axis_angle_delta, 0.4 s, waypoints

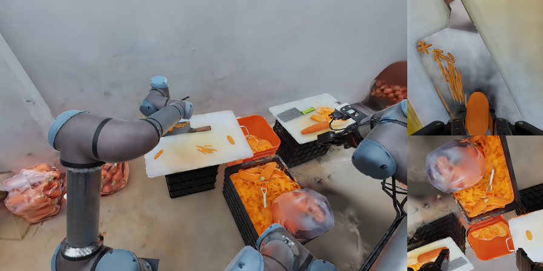R 374 -362 786, 47 3 -88, 1 100 4, 88. L 715 287 473, 6 -1 -100, -97 21 -6, 32. Camera -112 73 1326, 67 1 -74, 5 -100 3

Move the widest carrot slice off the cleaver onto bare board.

left position: -5.4 -2.2 3.7; rotation: 0.11 0.00 -0.99 20.8; gripper: 0.0
